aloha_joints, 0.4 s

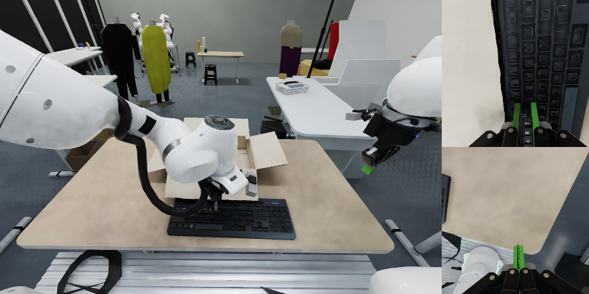R joints -1 -44 -9 -148 -6 104 -24, 314 -474 214, 0 0 -100, 34 -94 0, 0. L joints -42 3 -15 -132 6 136 32, 293 -14 49, 5 1 -100, -100 0 -5, 14. Camera -53 -23 574, 79 -1 -61, 0 -100 2
[-0.735, 0.049, -0.258, -2.312, 0.104, 2.375, 0.553, 0.16, -0.020, -0.766, -0.155, -2.591, -0.108, 1.818, -0.416, 0.00]

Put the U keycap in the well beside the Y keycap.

[-0.740, 0.065, -0.262, -2.327, 0.122, 2.408, 0.562, 0.00, -0.020, -0.766, -0.155, -2.591, -0.108, 1.818, -0.416, 0.00]
